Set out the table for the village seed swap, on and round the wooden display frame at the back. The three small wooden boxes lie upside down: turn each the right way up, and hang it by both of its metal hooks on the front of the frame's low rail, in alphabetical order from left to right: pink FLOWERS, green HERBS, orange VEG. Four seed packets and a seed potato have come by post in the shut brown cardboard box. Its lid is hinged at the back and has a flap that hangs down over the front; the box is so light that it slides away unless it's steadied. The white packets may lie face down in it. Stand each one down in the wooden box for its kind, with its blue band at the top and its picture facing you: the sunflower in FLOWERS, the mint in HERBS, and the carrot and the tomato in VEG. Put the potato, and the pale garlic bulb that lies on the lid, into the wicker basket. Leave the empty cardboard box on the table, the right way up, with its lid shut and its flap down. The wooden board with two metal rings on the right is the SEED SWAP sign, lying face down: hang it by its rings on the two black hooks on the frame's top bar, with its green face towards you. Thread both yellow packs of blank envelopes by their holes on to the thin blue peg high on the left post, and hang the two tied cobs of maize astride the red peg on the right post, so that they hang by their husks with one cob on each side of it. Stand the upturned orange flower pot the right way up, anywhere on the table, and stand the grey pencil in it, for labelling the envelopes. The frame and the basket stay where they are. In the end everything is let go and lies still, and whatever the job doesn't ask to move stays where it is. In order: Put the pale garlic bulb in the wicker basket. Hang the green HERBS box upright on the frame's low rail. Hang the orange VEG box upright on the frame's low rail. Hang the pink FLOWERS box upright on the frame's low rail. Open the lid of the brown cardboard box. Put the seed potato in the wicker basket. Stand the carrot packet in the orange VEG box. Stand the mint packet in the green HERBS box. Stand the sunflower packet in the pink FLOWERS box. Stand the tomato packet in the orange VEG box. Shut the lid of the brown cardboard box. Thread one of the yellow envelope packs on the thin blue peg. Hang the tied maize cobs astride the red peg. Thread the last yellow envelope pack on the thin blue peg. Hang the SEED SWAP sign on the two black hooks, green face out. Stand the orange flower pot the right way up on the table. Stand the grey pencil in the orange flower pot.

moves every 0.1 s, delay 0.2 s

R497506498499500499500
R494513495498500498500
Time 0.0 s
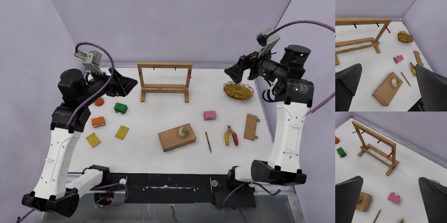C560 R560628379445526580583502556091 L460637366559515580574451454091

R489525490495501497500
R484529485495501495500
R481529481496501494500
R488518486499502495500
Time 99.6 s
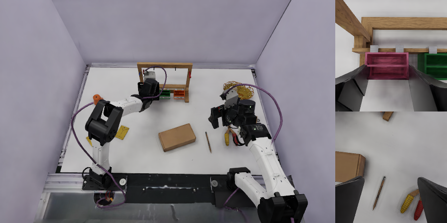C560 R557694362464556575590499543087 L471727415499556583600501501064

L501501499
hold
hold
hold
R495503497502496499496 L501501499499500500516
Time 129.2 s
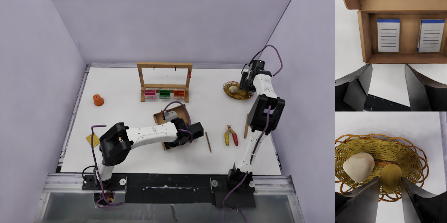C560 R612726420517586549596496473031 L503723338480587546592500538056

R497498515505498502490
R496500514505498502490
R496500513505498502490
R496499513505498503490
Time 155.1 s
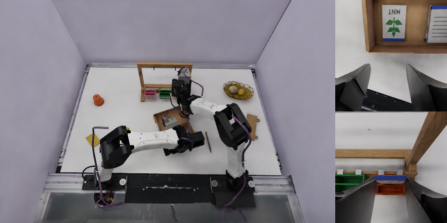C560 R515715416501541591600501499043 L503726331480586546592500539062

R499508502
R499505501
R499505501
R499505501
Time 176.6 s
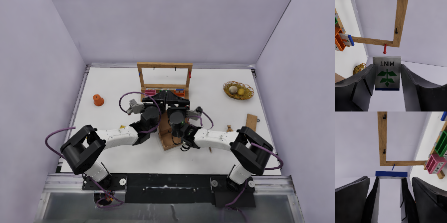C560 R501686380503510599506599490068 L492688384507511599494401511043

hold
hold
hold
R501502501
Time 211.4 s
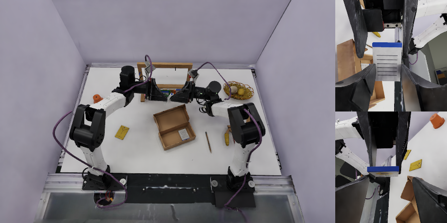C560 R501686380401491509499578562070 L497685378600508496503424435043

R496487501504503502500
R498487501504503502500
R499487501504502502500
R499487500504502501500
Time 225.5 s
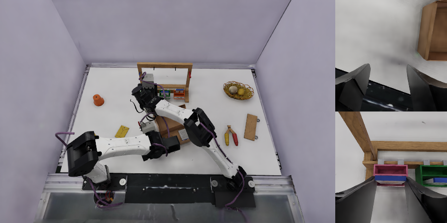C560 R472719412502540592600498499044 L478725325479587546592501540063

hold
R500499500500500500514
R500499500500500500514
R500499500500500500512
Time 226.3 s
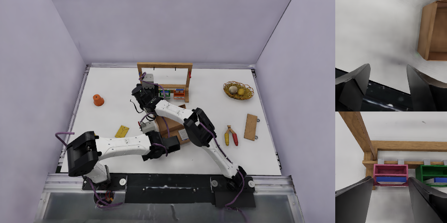C560 R472719412502540592600498499056 L478725325479587546592501540063

R502457488
R508443487
R512427488502499503500
R511428493503499505500
R511435495504499505500
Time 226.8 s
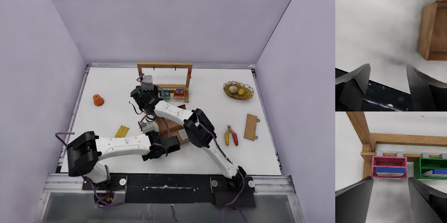C560 R472719408503543590600494499056 L478725325479587546592501540063

R517446493502498503500
R524453491500497500500
R530450489499496499500
R523453492499495500500
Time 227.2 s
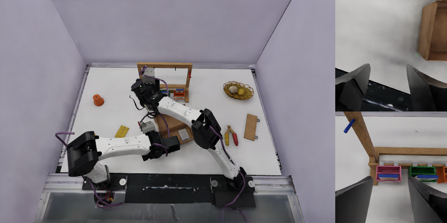C560 R474703407501539592600499499056 L478725325479587546592501540063

R526451493500494501500
R531456493499494500500
R535460491498493498500
R539458489499492499500
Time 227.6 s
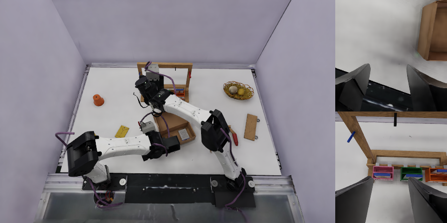C560 R480692404499538592600499502056 L478725325479587546592501540063

R542458487499491500500
R541464486499491500500
R541469487500491501500
R542476486500490501500
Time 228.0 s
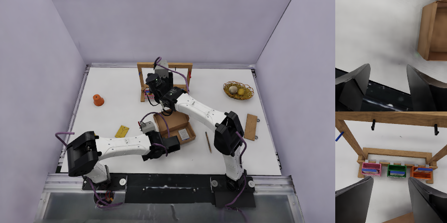C560 R491684400496540592600498506056 L478725325479587546592501540063

R542482485500489501500
R542481486501489502500
R540480486502488503500
R539482485502488503500
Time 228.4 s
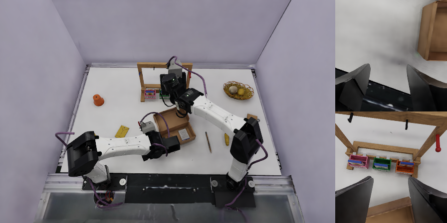C560 R505681395492543590599496510056 L478725325479587546592501540063

R526483489503489503500
R526485489503489503500
R528487488503488503500
R537490485502488502500
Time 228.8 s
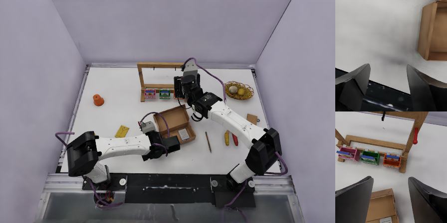C560 R517679391487543590599497516056 L478725325479587546592501540063

R528485489503489502500
R525483488503488502500
R525488487503487502500
R535496483501487501500
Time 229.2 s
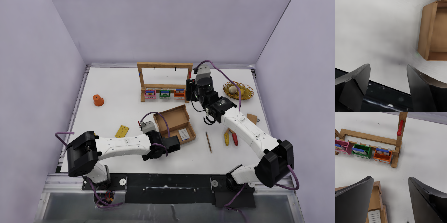C560 R529679388482543589598498520056 L478725325479587546592501540063

R526494487502489501500
R522495486503488501500 L504498502
R521503484502486501500 L507496504
R528511482501486500500 L510495505
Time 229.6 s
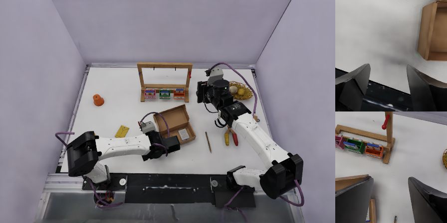C560 R540678385478542588597499524056 L478725325479587546592501540063

R532512484502487501500 L518489509
R526511484504486501500 L524484512
R522515484504484501500 L530480515
R518515486504485501500 L532482516
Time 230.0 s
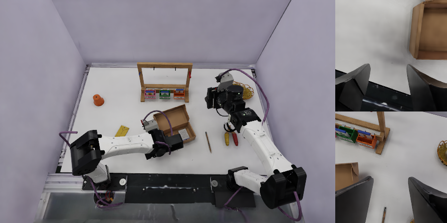C560 R552685380475545586596500529056 L483723327481587546592499540063

R515511489505485501500 L530484516
R510506491506486502500 L526488514499500503500
R504500493507487501500 L526494514499500504500
R499495495507489501500 L527499514499500504500
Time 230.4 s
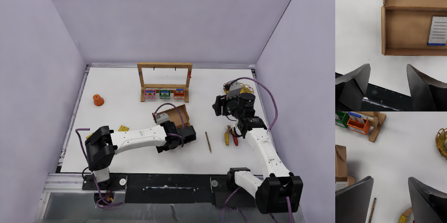C560 R561694376470547583594501534056 L497718333483587547592497540063

R495491497507490501500 L527502514499500504500
R495490498506492501500 L527509514499500503500
R496490498505493501500 L524512513499500503500
R496491498505494501500 L522513512
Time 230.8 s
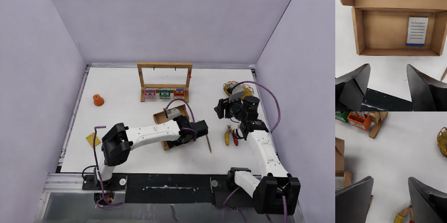C560 R563696375466545582592501538056 L508717338482587547592497540063

R496491498505494501500 L518511510
R497491498505495501500 L513509508
R497491498504495501500 L510507506
R497494499503496501500 L508505505
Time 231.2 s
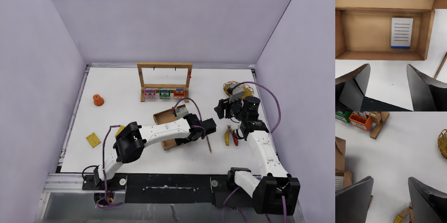C560 R563696375464544582592500540056 L517722343482587547592498540063

R497498499 L506505504
L505505503
L504504503
L503504503
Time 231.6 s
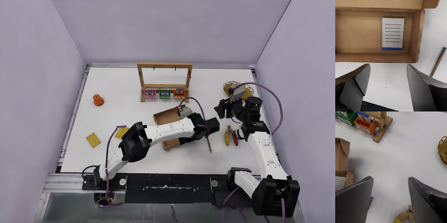C560 R562693375460540582590500544056 L521724344482587547592498540063

L502504502
L502504502
L501503501
hold
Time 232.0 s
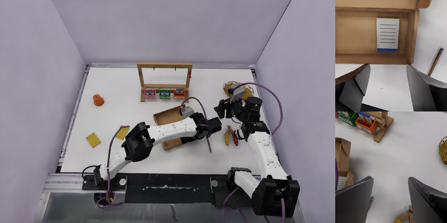C560 R562693375460540582590500544056 L523725346481587547592498540063

L497500500
L496499499
L497499500
L497500500
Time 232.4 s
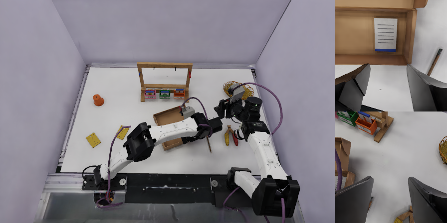C560 R562693375460540582590500544056 L524726346481587547592498540063

L498500500
hold
hold
hold
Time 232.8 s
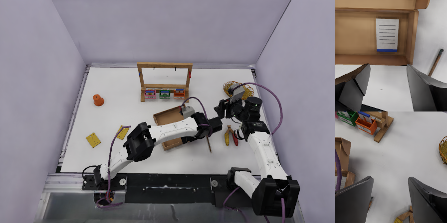C560 R562693375460540582590500544056 L523725346480586546592500540063

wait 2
L498502504
L495504509500501500500
L492510517500502500500
L488516522
L492513518
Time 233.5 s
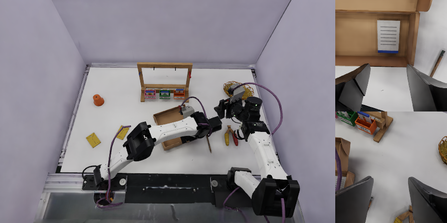C560 R562693375460540582590500544056 L522726347479586546592501540063

L497510515502502497500
L502508511502502496500
L502509509502502496500
L502506510502501496500
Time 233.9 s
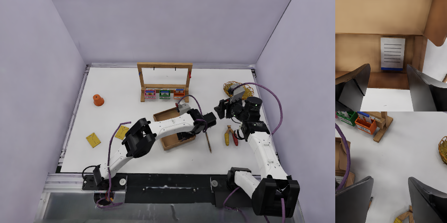C560 R562693375460540582590500544056 L518732352477586545592504540063

L501504510502501496500
L501504508502501496500
L501504506502501497500
L501503506502501497500
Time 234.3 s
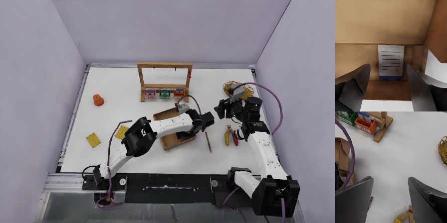C560 R562693375460540582590500544056 L518735355478586545592503539063

L502501506502500497500
L501502505501500497500
L500501504
L500501502
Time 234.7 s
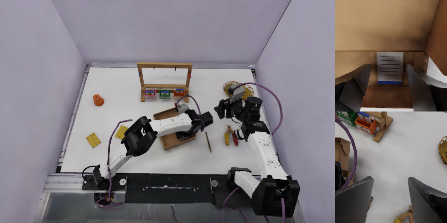C560 R562693375460540582590500544056 L517737356479586546592502538063

hold
hold
hold
L501499499
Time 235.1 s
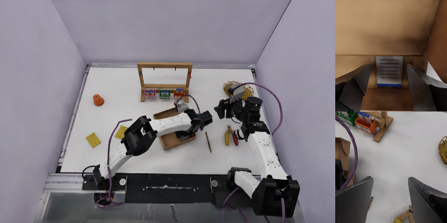C560 R562694375460540582590500544056 L517738357480586546592502538063

L502496500
L503494501
L503493501
L502493501
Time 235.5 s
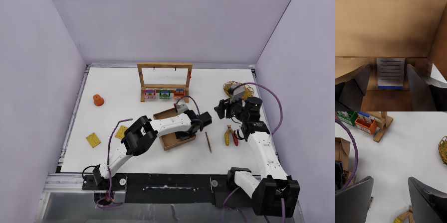C560 R562694375460540582590500544056 L517739357479587546592502538063

L502493500
L501494500
L500497500
hold
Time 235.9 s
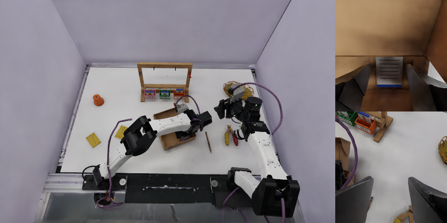C560 R562694375460540582590500544056 L518738357481587546592500538063

L499502499
L499502499
L499504499
L500506499
L500508499
L501509499
L501510499
L501510499
L501510499
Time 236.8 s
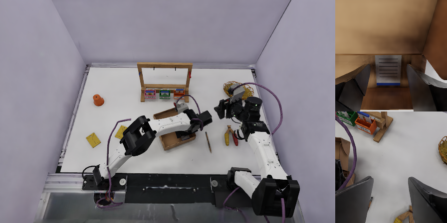C560 R562694375460540582590500544056 L518737357482587547592499538063

L500510499
L500510498
L500510498
L499510498
L499510498
L499510498
L500508499
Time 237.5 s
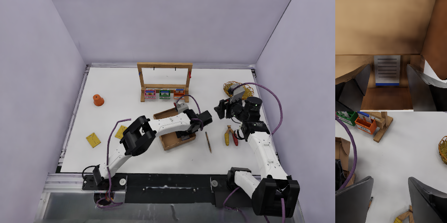C560 R562694375460541582590500544056 L518737358482587547592498538063

L500507500
L500505500
hold
L501498501
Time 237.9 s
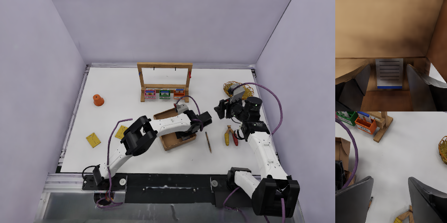C560 R562694375460541582590500544056 L518739357481587546592500538063

L501498501
L501498501
L501498501
L501498501
L501498501
L501498501
L501498501
L501498500
L501498500
L501498501
L501498501
L501498501
L501498500
L501498501501500500468
L501499501501500500468
L500499501501500500477
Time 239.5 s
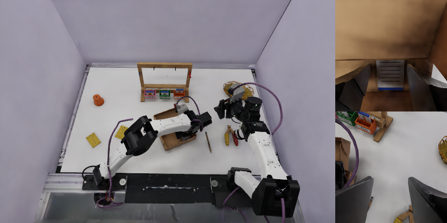C560 R562694375460541582590500544056 L518740357481587546592500538058

L499500500500500500489
L499500500500500500489
L499500500500500500489
L499492499
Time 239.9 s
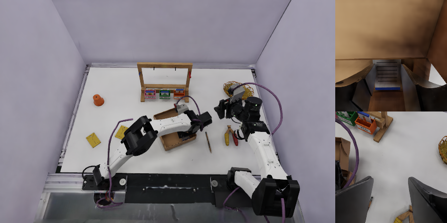C560 R562694375460541582590500544056 L518740357481587546592500539043

L499485498
L500470496
L500456494
L499452493499500499490
L494448491497501497490
L489445489494502495490
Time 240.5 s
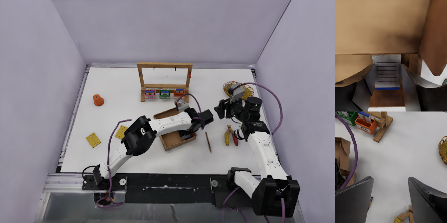C560 R562694375460541582590500544056 L519734358482587546592499539043

L488440488492503492490
L489436489490504488490
L487437492488504487490
L484441493487505487490
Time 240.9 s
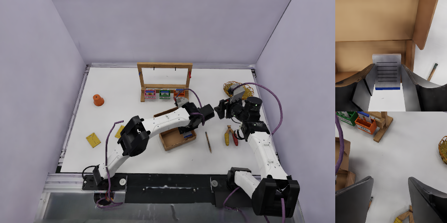C560 R562694375460541582590500544056 L519721356486589544592496538043

L487455492488505490490
L487458488487506489490
L488456485486507487490
L488455486486507486490
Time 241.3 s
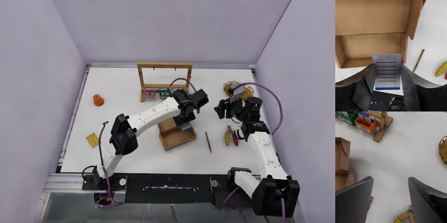C560 R562694375460541582590500544056 L515707357497593537591488539043

R495499496502500500500 L485451488485507482490
R490498492504499499500 L485450486483507479490
R480495483509499499500 L485461484483508478490
R470489478515498498500 L488470484483508479490
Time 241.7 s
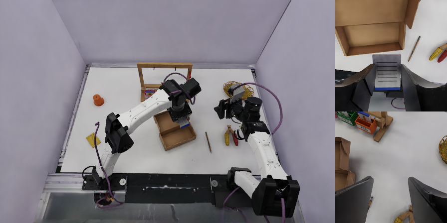C560 R562694374460541582590500544056 L512697356509596525590481538043

R467484477518498498500 L491478483485509480490
R468481478520499499506 L495488484486509480490
R471482481520501499506 L497494486486509480490
R471484480520502499500 L497495488488508479490
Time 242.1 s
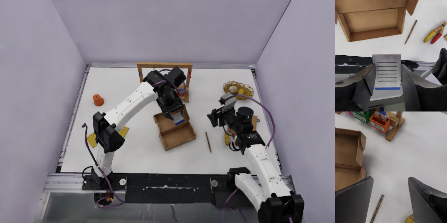C560 R551695365456535583587494549057 L506690355525596511587473540043

R472483480521503500500 L499492491490508478490
R474482481521504500500 L500491492491508478490
R476481482521506501500 L501489492492508479490
R477479483521506501500 L503488493494507482490
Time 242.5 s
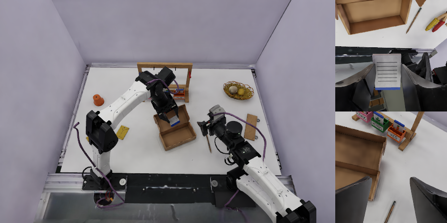C560 R539694355450523584583483554062 L503693353536593497585468543043

R477478483522507502500 L503488492496506485490
R479476483523507502500 L504487492498505487490
R478475483523507503507 L503487492499505489490
R480476484522507503507 L503486494500504490490
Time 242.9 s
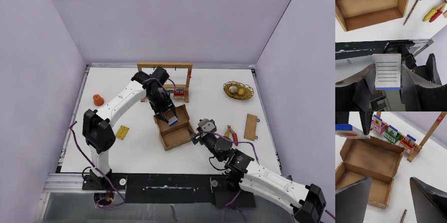C560 R527693346446509584579473554062 L502694353545589490582463543043

R483474486520508505505 L503487495500503492490
R489472490517507507500 L502488494500503492490
R493472492514507508500 L502488494500503493490
R496472493512506509500 L501489495500503494490
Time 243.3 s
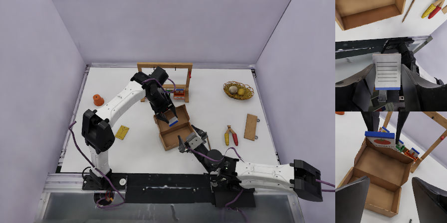C560 R516693339444498583576459550068 L502693353548587489582460542043

R496478493510504507500 L502491497500502495490
R496483493509503505500 L501497499
R498485494507502504500 L501500500
R497486494506501504500
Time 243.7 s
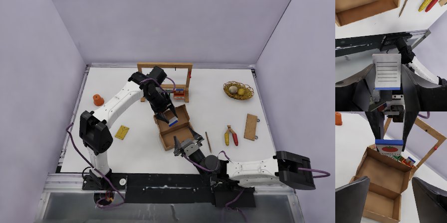C560 R512689336447488584579457544068 L503690351553584488580456540043

R498488494505501504500
R497490494505501503500
R495492494505500502500 L500502500
R497491496504500502500
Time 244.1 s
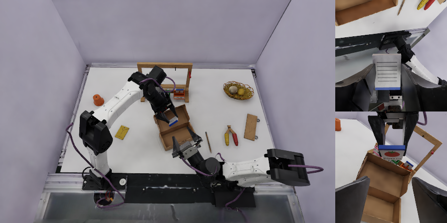C560 R511687334448483584580456541068 L503690351554583488580455540043

R500491497503500503500
R501491498502500503500
R500493498
R500495498
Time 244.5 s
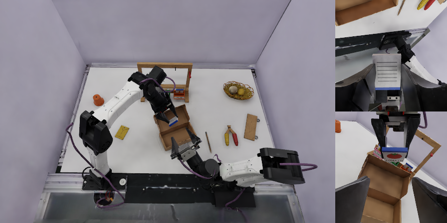C560 R510687334448481583580455540068 L503690351554583488580455540043

R500495498
R500496498
R500497499
R500498500
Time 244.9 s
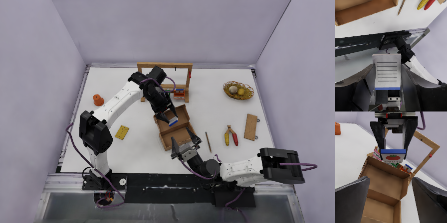C560 R510686333448480583580456540068 L503690351554583488580455540043

hold
hold
hold
hold
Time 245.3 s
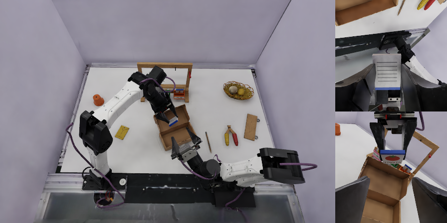C560 R510685333448479583581456539068 L503690351554583488580455540043

R497498504
R495497509
R491495514
R487493517
R482491518
R480493516500496500500
R482496512500496499500
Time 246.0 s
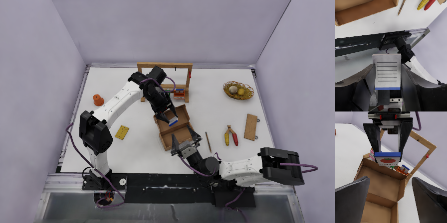C560 R510684337450479584582456537068 L503690351553584488580455540043

R484497510500496499500
R485497508500496500500
R485495510500497500500
R486495510499497501500
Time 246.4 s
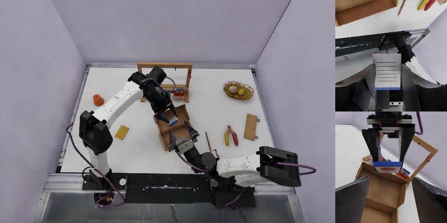C560 R507683340450479584581455538068 L503690351553584488580455540043

R487495508499497501500
R489496507499497501500
R489497507
R490497506
